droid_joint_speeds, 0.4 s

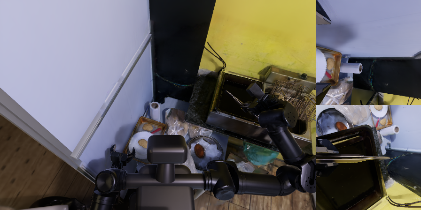R joints 25 -83 -57 -125 -26 73 73, 395 -442 539, 49 25 -83, 69 -69 20, 19. L joints 70 13 7 -151 9 3 -2, 261 228 310, 96 -15 -23, -16 -99 -2, 107. Camera -170 27 1415, 55 0 -84, 1 -100 0

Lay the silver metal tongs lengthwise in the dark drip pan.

[-0.09, -0.49, 0.19, 0.44, -1.10, 0.35, -0.96, 0.95, 0.00, 0.00, 0.00, 0.00, 0.00, 0.00, 0.00, 0.00]
